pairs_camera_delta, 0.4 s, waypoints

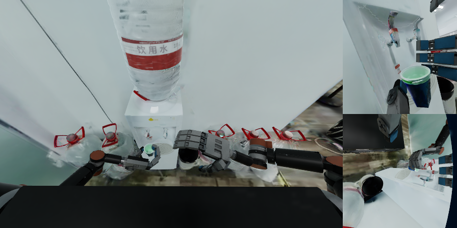R 122 231 608, -34 55 76, 59 75 -29, 139, tips -102 -34 150, -161 -197 129, -134 -218 126, -104 -234 124. L -156 232 778, 16 -72 68, 97 -1 -24, 44, tips -100 59 139, -112 135 142, -70 126 131, -41 137 124. Base. Head 0 48. Camera 1291, 0 -67 -74

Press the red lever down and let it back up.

R: position x=-104 y=+0 z=-1 rotation rx=-0.1 ry=-0.2 rz=+0.0 grip=+1 thumb thumb_x=+0 thumb_y=+0 thumb_z=+0 index index_x=+0 index_y=+0 index_z=+0 middle middle_x=+0 middle_y=+0 middle_z=+0 ring ring_x=+0 ring_y=+0 ring_z=+0 | L: position x=+0 y=-19 z=+18 rotation rx=+0.1 ry=+0.0 rz=+0.0 grip=-2 thumb thumb_x=+1 thumb_y=+0 thumb_z=+0 index index_x=+0 index_y=+0 index_z=+0 middle middle_x=+0 middle_y=+0 middle_z=+0 ring ring_x=+0 ring_y=+0 ring_z=+0 | base forward=+0 left=+0 turn_left=+0.0
